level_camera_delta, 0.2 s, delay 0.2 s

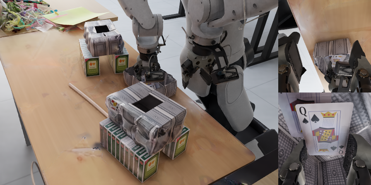R 62 604 934, 6 99 9, -99 7 -12, 51. L 197 455 699, 2 100 8, -92 5 -38, 61. Camera 630, 3 58 81, 100 -5 0

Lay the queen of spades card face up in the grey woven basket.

R499501500500500499515 L500500500500500500499
